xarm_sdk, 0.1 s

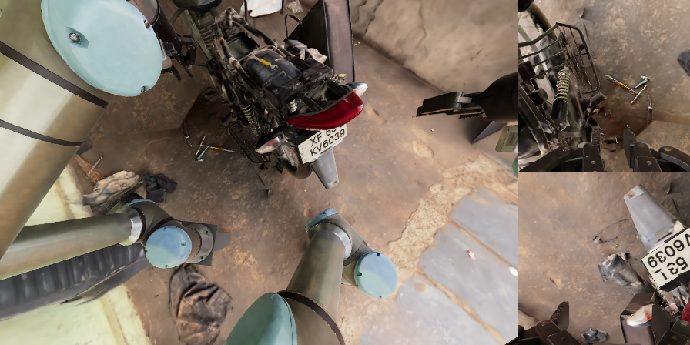R 376 -365 883, 47 -1 -88, -1 100 -2, 87. L 456 268 892, 30 8 -95, -39 92 -5, 27. Camera 77 3 1220, 32 8 -94, 11 -99 -5
right.set_servo_cartesian([376.4, -364.7, 882.7, -178.7, 28.3, -178.7])
right.set_gripper_position(849)
left.set_servo_cartesian([456.2, 268.3, 892.4, -177.2, 17.5, -156.0])
left.set_gripper_position(263)

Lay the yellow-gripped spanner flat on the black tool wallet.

left.set_servo_cartesian([508.1, 212.4, 897.8, -178.0, 11.3, -141.6])
left.set_gripper_position(252)
